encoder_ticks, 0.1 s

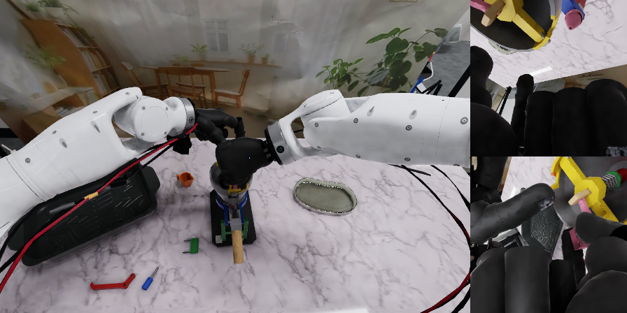R joints 11 -53 -31 -91 -75 -19 -37, 462 -6 251, 30 7 -95, 10 -99 -4, 6, tips -9 -140 181, 4 -155 186, -24 -135 99, -2 -129 88, 10 -129 84. L joints 24 -57 -19 -80 5 4 -29, 538 -8 257, -40 -65 -65, 92 -27 -29, 37, tips -20 132 200, -6 174 192, -23 135 90, -9 132 79, 7 126 76. Camera 96 -11 705, 68 0 -73, 0 -100 1
2176,1444,1695,1016,1199,1830,1625,6,-9,-140,181,4,-155,186,-24,-135,99,-2,-129,88,10,-129,84,2322,1398,1834,1140,2101,2088,1716,37,-20,132,200,-6,174,192,-23,135,90,-9,132,79,7,126,76

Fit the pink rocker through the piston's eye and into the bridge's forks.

2176,1444,1695,1016,1199,1830,1625,0,-9,-140,181,4,-155,186,-24,-135,99,-2,-129,88,10,-129,84,2322,1398,1834,1140,2101,2088,1716,41,-19,132,200,-5,173,192,-23,135,90,-9,132,79,7,126,76
